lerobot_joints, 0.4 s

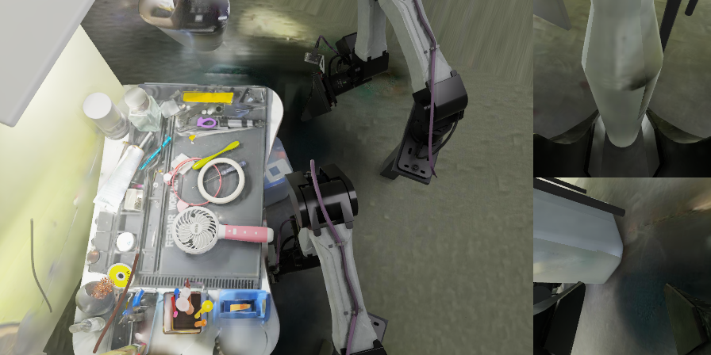R joints -44 162 47 41 -73 -13, 273 -293 -179, 73 63 -28, 13 -53 -83, 82. L joints -55 166 50 29 -79 -87, 260 158 -199, 81 56 -20, 57 -82 -1, 36. Camera 189 193 814, 11 -27 -96, -93 -37 0
{"right_j1.pos": -44.4, "right_j2.pos": 162.3, "right_j3.pos": 47.4, "right_j4.pos": 40.7, "right_j5.pos": -72.7, "right_j6.pos": -13.1, "right_grip.pos": 95, "left_j1.pos": -55.1, "left_j2.pos": 165.9, "left_j3.pos": 49.5, "left_j4.pos": 28.7, "left_j5.pos": -78.7, "left_j6.pos": -87.3, "left_grip.pos": 41}

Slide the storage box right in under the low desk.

{"right_j1.pos": -45.1, "right_j2.pos": 159.6, "right_j3.pos": 47.0, "right_j4.pos": 44.0, "right_j5.pos": -73.4, "right_j6.pos": -13.0, "right_grip.pos": 95, "left_j1.pos": -54.6, "left_j2.pos": 168.5, "left_j3.pos": 50.1, "left_j4.pos": 36.3, "left_j5.pos": -78.2, "left_j6.pos": -82.5, "left_grip.pos": 28}
